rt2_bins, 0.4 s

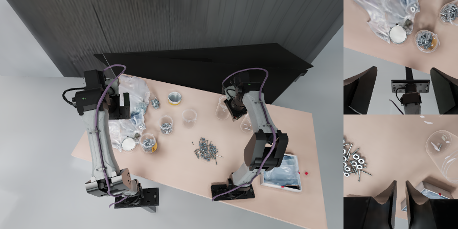R 318 -274 178, 23 -3 -97, 29 -95 10, 14. L 271 269 326, 48 -1 -88, -2 -100 0, 87. Camera -125 49 954, 53 -1 -85, -5 -100 -2

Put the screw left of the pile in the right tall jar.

0 108 213 108 141 116 132 215 128 128 128 128 128 128 0
